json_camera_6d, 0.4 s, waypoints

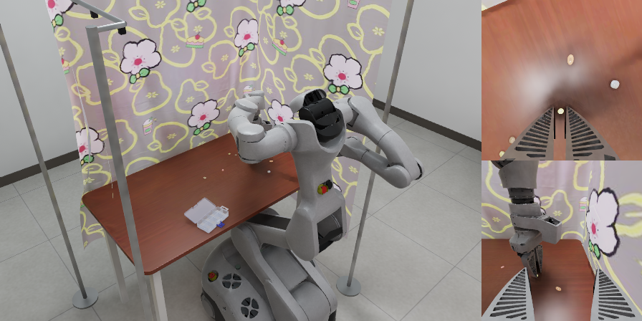R 215 -93 2041, -58 -8 81, 77 -36 52, 118. L 59 -6 2153, 0 82 57, 32 54 -78, 18. Camera 1233, 0 -83 -56
{"right": {"position": [0.215, -0.093, 2.041], "rotation": [-0.251, -0.929, -0.272, 0.773, -0.362, 0.521], "gripper": 0.118}, "left": {"position": [0.059, -0.006, 2.153], "rotation": [0.946, -0.185, 0.265, 0.323, 0.535, -0.780], "gripper": 0.018}}

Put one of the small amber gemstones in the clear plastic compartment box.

{"right": {"position": [0.215, -0.093, 2.041], "rotation": [-0.251, -0.929, -0.272, 0.773, -0.362, 0.521], "gripper": 0.118}, "left": {"position": [0.058, 0.002, 2.157], "rotation": [0.947, -0.182, 0.266, 0.322, 0.536, -0.781], "gripper": 0.019}}
